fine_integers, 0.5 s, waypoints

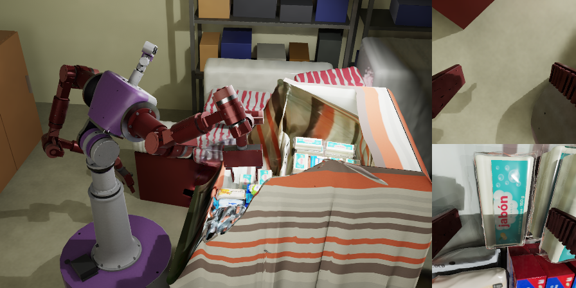R 427 -471 -76, 8 -7 -99, 71 -70 11, 92. L 304 398 -616, 24 0 -97, -2 -100 0, 92. Base. Head -43 35. Camera -644 -1592 1156, 52 64 -56, 78 -63 0
42721,-47122,-7634,28082,11693,658,9181,30419,39775,-61626,-31174,261,-3805,9200,0,0,0,-7489,6096

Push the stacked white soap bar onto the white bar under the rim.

44834,-49182,-7619,28065,11677,622,9200,30410,39763,-61632,-31176,257,-3819,9200,-2,1,-1,-7475,6093
